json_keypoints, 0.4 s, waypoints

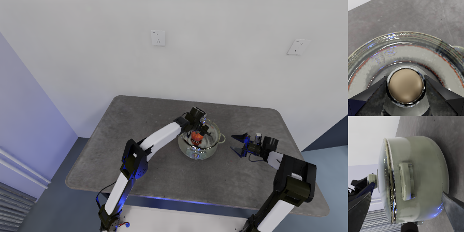R 422 -276 130, 49 84 -25, -14 -20 -97, 87. L 473 -92 181, 56 -47 -69, -64 -77 1, 44. Camera -90 37 855, 68 4 -73, 9 -100 3
{"right": {"points": [363.5, -376.1, 159.2, 429.6, -264.8, 181.6, 414.7, -286.7, 77.6]}, "left": {"points": [405.9, -35.7, 263.7, 452.5, -116.3, 181.5, 493.1, -66.9, 181.0]}}

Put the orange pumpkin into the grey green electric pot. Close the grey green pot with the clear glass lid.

{"right": {"points": [363.5, -376.1, 159.3, 429.5, -265.1, 180.3, 414.9, -286.4, 79.2]}, "left": {"points": [405.5, -35.3, 263.5, 465.1, -100.3, 181.3, 479.9, -82.3, 181.1]}}
